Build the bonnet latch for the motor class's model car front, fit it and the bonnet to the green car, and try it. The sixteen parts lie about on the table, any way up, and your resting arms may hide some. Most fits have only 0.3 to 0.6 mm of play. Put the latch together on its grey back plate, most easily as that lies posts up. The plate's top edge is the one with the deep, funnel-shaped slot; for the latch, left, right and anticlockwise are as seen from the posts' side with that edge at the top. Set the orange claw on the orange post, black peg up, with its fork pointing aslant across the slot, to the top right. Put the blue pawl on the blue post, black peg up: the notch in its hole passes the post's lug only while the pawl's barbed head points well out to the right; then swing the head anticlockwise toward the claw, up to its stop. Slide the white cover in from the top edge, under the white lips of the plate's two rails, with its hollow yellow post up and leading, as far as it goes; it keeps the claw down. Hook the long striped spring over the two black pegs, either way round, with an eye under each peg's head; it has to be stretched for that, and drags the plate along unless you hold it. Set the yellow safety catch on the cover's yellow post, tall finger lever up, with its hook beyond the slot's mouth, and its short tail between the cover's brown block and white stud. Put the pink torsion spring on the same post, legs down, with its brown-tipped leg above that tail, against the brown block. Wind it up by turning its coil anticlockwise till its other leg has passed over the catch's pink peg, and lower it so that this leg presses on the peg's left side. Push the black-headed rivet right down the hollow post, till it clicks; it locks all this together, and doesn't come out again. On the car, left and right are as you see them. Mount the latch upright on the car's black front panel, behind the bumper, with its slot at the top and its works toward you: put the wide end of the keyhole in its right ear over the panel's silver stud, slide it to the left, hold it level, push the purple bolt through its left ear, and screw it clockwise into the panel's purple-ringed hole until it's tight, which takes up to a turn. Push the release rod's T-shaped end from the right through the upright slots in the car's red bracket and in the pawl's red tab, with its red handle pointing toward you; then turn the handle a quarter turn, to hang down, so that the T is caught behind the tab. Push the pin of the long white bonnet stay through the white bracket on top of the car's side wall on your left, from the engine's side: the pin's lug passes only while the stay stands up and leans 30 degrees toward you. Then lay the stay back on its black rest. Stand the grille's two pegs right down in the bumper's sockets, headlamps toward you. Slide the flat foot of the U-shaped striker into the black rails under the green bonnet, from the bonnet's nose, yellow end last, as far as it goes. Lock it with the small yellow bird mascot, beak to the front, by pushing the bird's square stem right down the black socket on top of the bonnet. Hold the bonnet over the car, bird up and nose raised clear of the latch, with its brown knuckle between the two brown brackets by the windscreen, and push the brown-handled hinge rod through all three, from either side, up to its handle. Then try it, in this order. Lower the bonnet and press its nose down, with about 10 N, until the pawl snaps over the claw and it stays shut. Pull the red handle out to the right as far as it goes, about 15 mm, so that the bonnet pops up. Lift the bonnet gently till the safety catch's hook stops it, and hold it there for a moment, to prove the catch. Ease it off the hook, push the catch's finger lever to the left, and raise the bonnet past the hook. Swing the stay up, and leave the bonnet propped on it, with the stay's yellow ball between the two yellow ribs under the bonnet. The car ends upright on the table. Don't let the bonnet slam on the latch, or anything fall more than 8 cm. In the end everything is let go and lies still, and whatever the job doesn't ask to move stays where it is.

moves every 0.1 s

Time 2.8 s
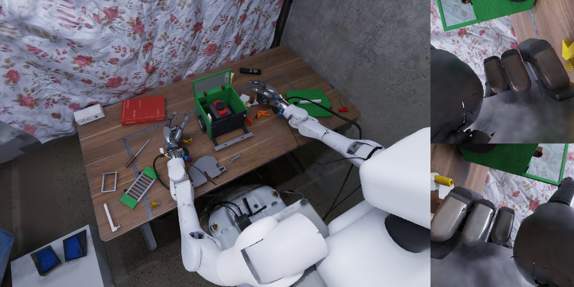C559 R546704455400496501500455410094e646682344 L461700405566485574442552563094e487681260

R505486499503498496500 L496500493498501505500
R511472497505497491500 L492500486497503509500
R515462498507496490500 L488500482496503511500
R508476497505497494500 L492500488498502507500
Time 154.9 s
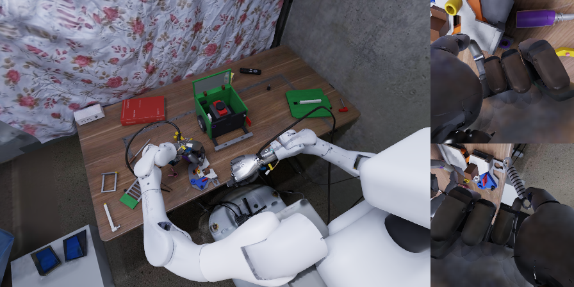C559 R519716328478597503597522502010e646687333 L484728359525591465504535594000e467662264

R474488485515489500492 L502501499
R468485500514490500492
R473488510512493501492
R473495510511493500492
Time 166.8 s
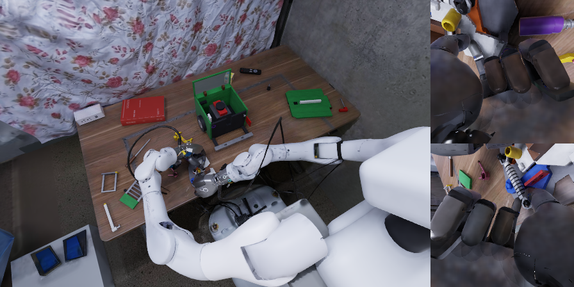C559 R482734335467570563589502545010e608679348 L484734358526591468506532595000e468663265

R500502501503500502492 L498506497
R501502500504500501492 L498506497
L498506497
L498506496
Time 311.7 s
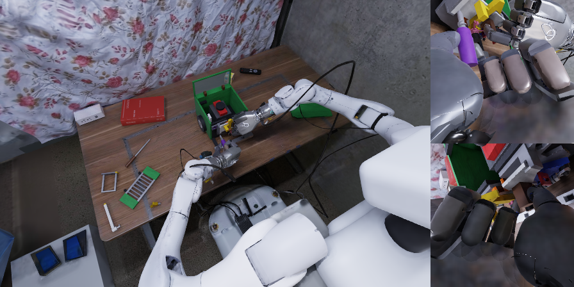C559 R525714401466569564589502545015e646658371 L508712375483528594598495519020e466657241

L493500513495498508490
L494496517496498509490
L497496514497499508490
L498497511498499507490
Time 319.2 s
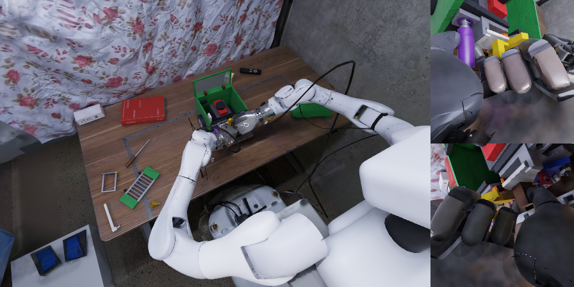C559 R525714401467569565590501544015e646658371 L501714393467541585594515529020e467663266

R499500497 L492497511502499502490
R499499497 L492496510503498502490
R499499496 L493496509503498502490
R499499496 L493496509503498502490
R499499496 L492496509503498502490
R499499496 L492496509503498501490
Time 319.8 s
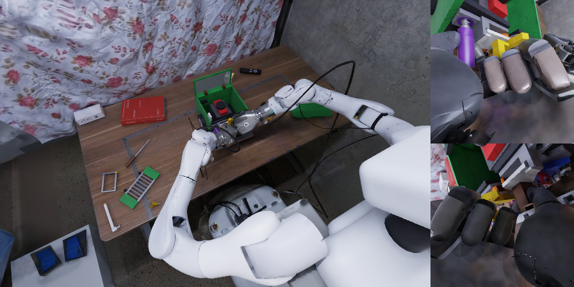C559 R525714402467568565590501544015e646658371 L501714394468541585595515529020e467663267

R499499496 L492496509502498501490
R499499496 L492496508502498502490
R499499495 L492495508502498502490
R499499495 L492495508503498502490
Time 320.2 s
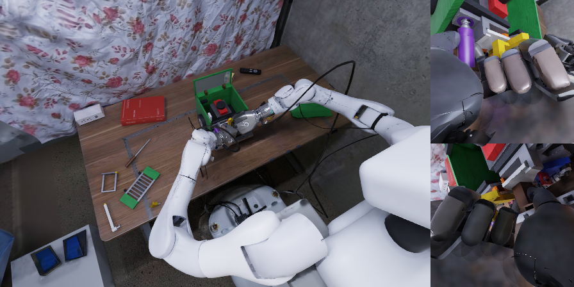C559 R525714402467568565590501544015e646658371 L501714394468542585595515529020e467663267

R499499495 L492495508503498502490
R499499495 L492495507503498502490
R499499495 L494496506502497501490
R499499495 L495496504501497501490
R499499495 L496497502500496500490
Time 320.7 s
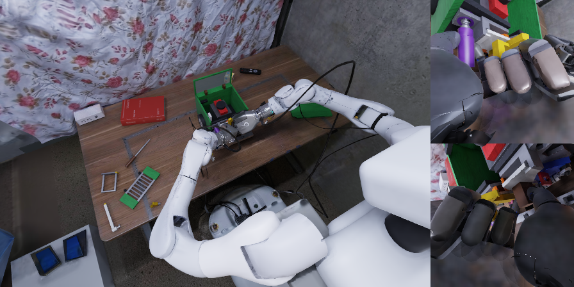C559 R525714402467568565590501544015e646658371 L501714394466542584594515531020e468663267

R499499495 L498497501500496500490
R499499495 L497498501
R499500496 L497498502
R499500496 L497498502
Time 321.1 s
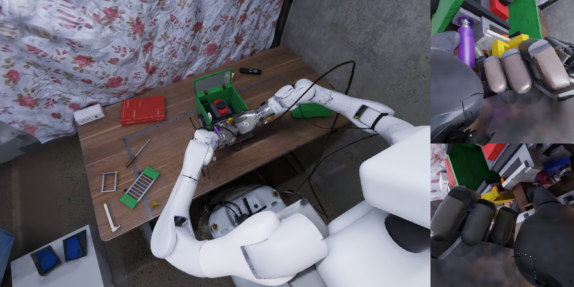C559 R525714402467568565590501544015e646658371 L501714394464542583593515533020e468664267

R499500496 L497499502
R499500496 L497499502
R499500496 L497498502
R499500496 L497498502
R499500496 L497499502
R499500496 L497499502
R499500496 L497498502
R499500496 L497498502
R499500496 L497499502
R499500496 L497499502
R499500496 L497498502
R499500496 L497498502
R499500496 L498499501500499500514
R499500496 L498500500
R499500496 L499500500500500500517
R499500496 L500501499501500500508
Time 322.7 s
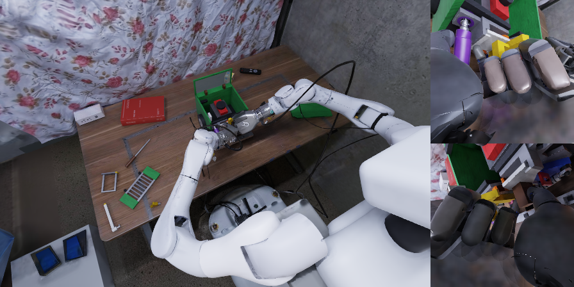C559 R525714402467568565590501544015e646658371 L501714394464542583593515533032e468664267

R499500496
R499500496
R499500496 L501498493
R499500496 L504497486
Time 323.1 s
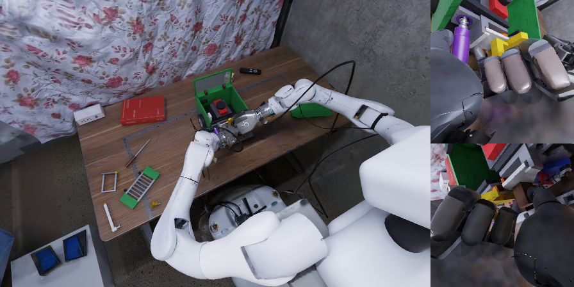C559 R525714402467568565590501544015e646658371 L502714392464541584593515533034e469664265

R499500496 L505499484503500493500
R499500496 L503501486507500486500
R499500496 L497504488509499482500
R499500496 L496507488509498481500
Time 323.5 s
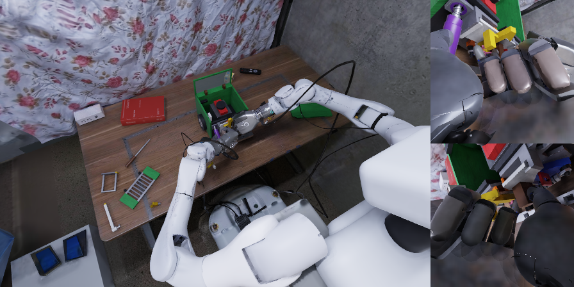C559 R525714402467568565590501544015e646658371 L505712388473538589594491533034e470666254

R499500496 L495508489509498481500
R499500496 L496508489509499481500e510506480
R499500496 L496507491509499480500e510508487
R499500496 L497508491509499480500
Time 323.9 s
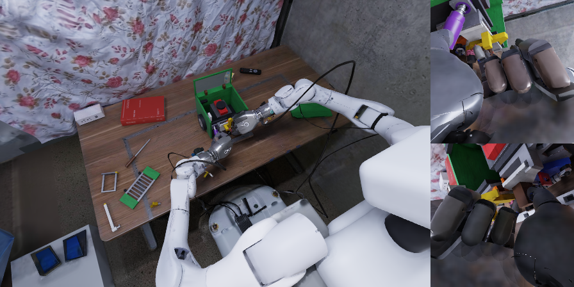C559 R525714402467568565590501544015e646658371 L503712385481531593589465530034e474668246

R499500496 L499508493504499488500
R499500496 L499507497500499497500
R499500496
R499500496
R499500496
R499500496
R499500496
R499500496
R499500496
R499500496
R499500496
R499500496
R499500496
R499500496 L499502501
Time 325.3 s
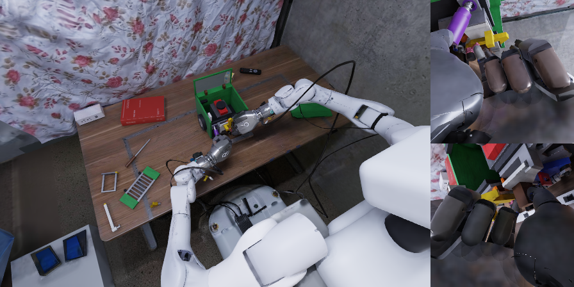C559 R525714402467568565590501544015e646658371 L503715384483529594584455529034e477671246

R499500496 L497505503
R499500496 L497507504
R499500496 L498507503
R499500496 L500505502e492494505
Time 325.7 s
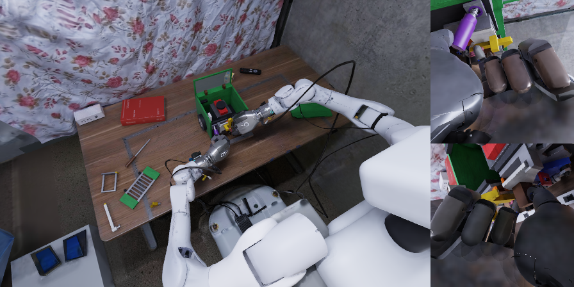C559 R525714402467568565590501544015e646658371 L502716386483529594584455530034e477672248

R499500496 L500505502500500499496e491492506
R499500496 L498508501
R499500496 L499508501
R499500496 L500503500
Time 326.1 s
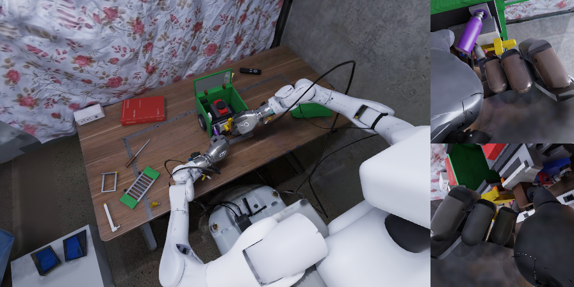C559 R525714402467568565590501544015e646658371 L501718387482529594584454530032e475670249

R499500496 L502501499
R499500496 L502501499500501500469
R499500497 L502501499499501500469
R499500497 L501501499499500500485
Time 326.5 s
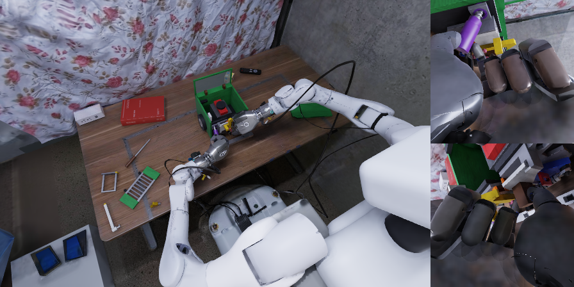C559 R525714402467568565590501544015e646658371 L501718387483529594584454529018e475670250

R499500496 L501501499500500500485
R499500496 L501501499500500500485
R499500497
R499500497
R499500496
R499500496
R499500497
R499500497
R499500496
R499500496
R499500497
R499500497
R499500497
R499500496
R499500496
R499500497 L501499499498500496490
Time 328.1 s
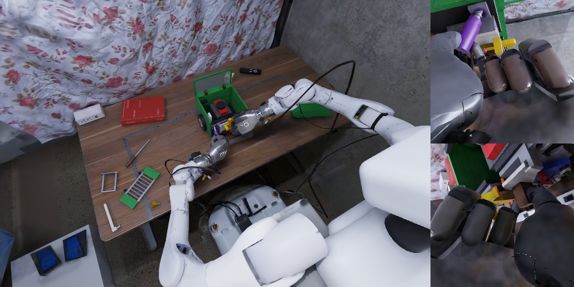C559 R525714402467569565590501544015e646658371 L501718386483530594583453530018e475670250

R499499498 L502497499496499492490
R499499499 L502496499495499490490
R499499500 L502496500495499490490
R499498501 L501496500495499490490e492493503
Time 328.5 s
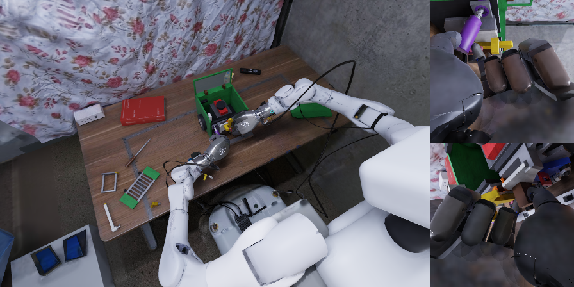C559 R525714402467569565590501545015e646658371 L503717386487539591575444535017e475670250

R500498501 L500494502495499490490e491492504
R499498501 L500494502495499491490
R499498501 L501494502495498491490
R499498501 L500494502495498490490
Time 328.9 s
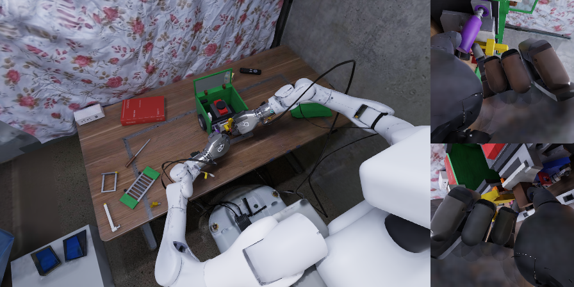C559 R525714402467569564589501545015e646658371 L504716386491547588567438540017e473668251

R499498501 L499493502496499490490
R499498501 L498493502496499490490
L498493503495498490490e495495504
L498493503495498490490e495495504
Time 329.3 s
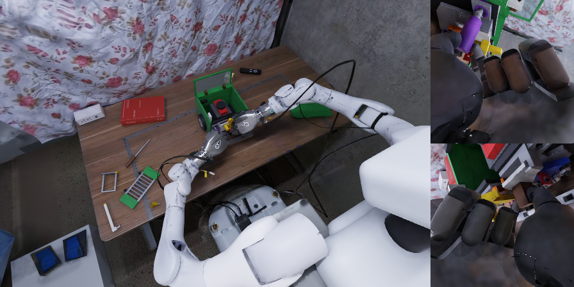C559 R525714402467569564589501545015e646658371 L504713386498555584555431547017e472667252

L499494502495499491490
L499496502498499495490
L497498503
L497499503
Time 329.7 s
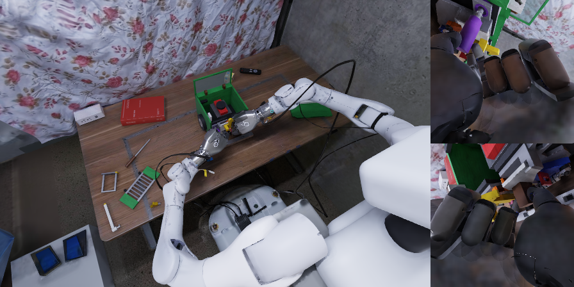C559 R525714402467569564589502545015e646658371 L504712386502558582550429549017e471667252

L497499502
L497499502
L497499502
L497499502
L497499502
L498499502
L499499502
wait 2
L498498501499503501490
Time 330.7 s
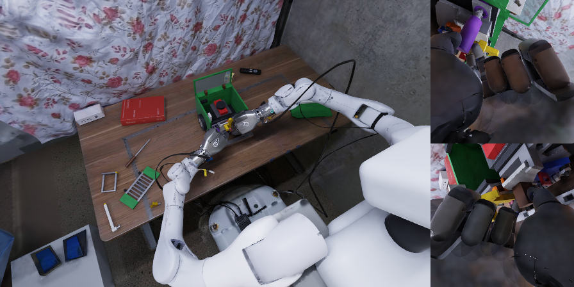C559 R525714402467569564589502545015e646658371 L504712386501558582550429549017e471667253

R500499501 L497497501498505501490
L497496503498504501490
L497497504
L498498504
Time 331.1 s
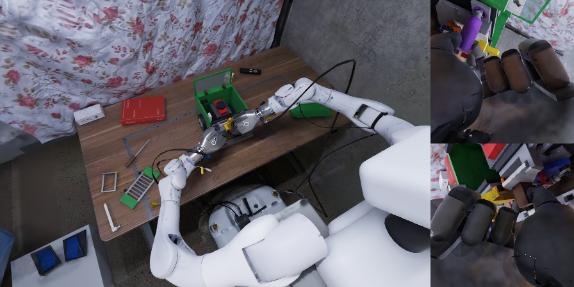C559 R525714402467569564589502545015e646658371 L503712387505560580553431549017e470666255

L498499504
L498500504
L497499504
L496498505
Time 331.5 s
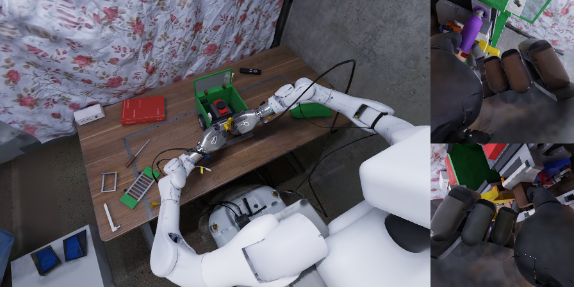C559 R525714402467569564589502545015e646658371 L503712387505560580553430548017e470666256

L496498505
L496498506
L495498507
L494498507
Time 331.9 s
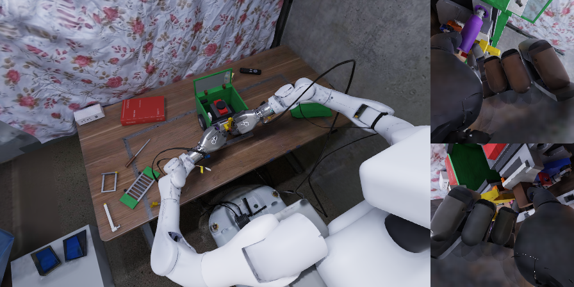C559 R525714402467569564589502545015e646658371 L503712387506560580553430548017e470666257

L493497508
L492497509
L491497510
L490496509502497501490e496495504
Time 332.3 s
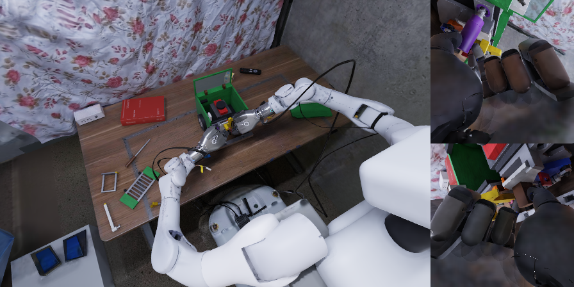C559 R525714402467569564589502545015e646658371 L504713388507560580553430548016e470666258

L490495508502497501490e495495503
L490496507501497502490
L489495507501498502490
L490495507
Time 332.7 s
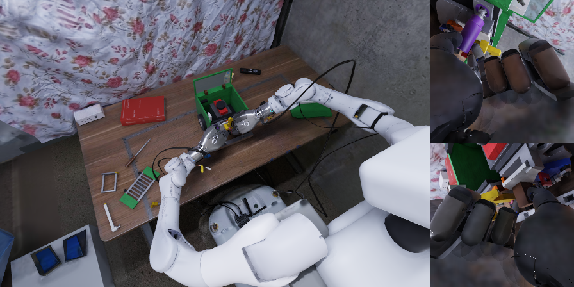C559 R525714402467569564589502545015e646658371 L504713388507560580553430548016e469665259

L490495507501497501490
L490495507501497501490
L490495507501497501490
L490495507501497501490
L490495507501497501490
L490495507501497501490
L490495507501498501490
L490495507501498502490
L489495507501497502490
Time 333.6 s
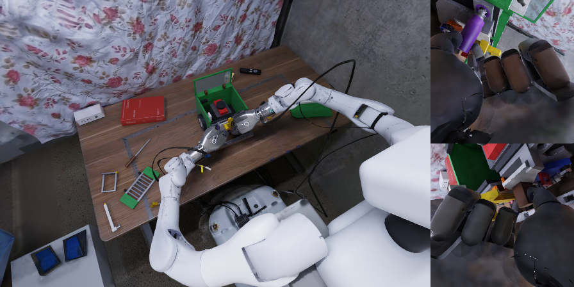C559 R525714402467569564589502545015e646658371 L504713388507560580553430548016e469665259

L490495507502497501490
L490495507502497501490
L490496507501497501490
L490495507501497501490
L490495507501497501490
L490495505501498501490
L491495502501498501490
